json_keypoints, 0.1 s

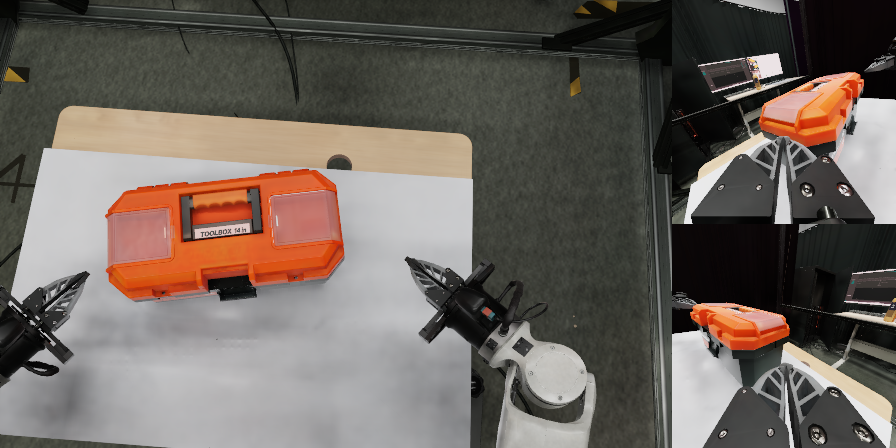R 373 -109 157, 61 77 -20, 79 -61 7, 0. L 307 381 162, 80 -57 -20, -60 -77 -22, 0. Camera 155 -14 1053, 29 3 -96, 9 -100 0
{"right": {"points": [299.9, -200.8, 181.5, 364.9, -102.6, 156.8, 380.8, -114.7, 158.1]}, "left": {"points": [211.2, 449.7, 186.5, 300.8, 373.7, 160.1, 312.9, 389.0, 164.5]}}

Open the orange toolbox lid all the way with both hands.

{"right": {"points": [326.9, -155.9, 165.3, 384.9, -51.8, 147.9, 401.6, -62.7, 149.7]}, "left": {"points": [220.5, 449.7, 166.3, 307.7, 368.9, 146.7, 320.2, 383.7, 151.9]}}
